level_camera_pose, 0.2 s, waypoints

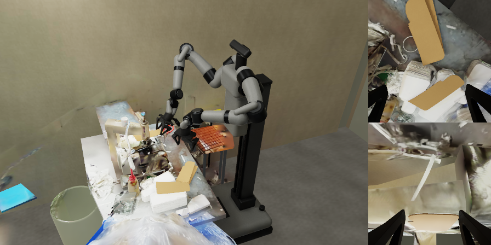R -152 1177 1628, -51 83 -23, 44 2 -90, 62. L 6 1089 1366, 0 100 0, 81 0 -59, 89. Camera 1320, 0 56 83, 100 0 0
R462794657449583477544502410062 L502772591500600500581500441089

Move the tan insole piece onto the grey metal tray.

R462794657449583477544502410051 L502772591500600501581500441090
